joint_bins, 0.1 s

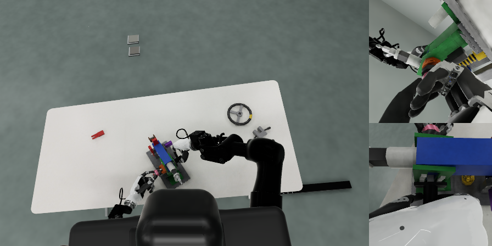R joints 86 -14 -19 81 -47 12 -13, 349 -4 104, -50 41 -77, 84 46 -30, 21, tips -36 125 220, -31 162 204, -40 120 159, -60 125 150, -80 130 142. L joints 10 33 -34 -107 32 25 -15, 291 101 102, 60 -75 30, 68 27 -69, 30, tips 36 121 223, 31 168 207, 41 123 159, 61 128 151, 82 135 145. Camera 22 -29 1224, 41 -1 -91, -6 -100 -2

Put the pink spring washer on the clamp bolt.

128 128 128 128 128 128 128 0 128 128 128 128 128 128 128 128 128 128 128 128 128 128 128 128 128 128 128 128 128 128 148 128 128 128 128 128 128 128 128 128 128 128 128 128 128 128
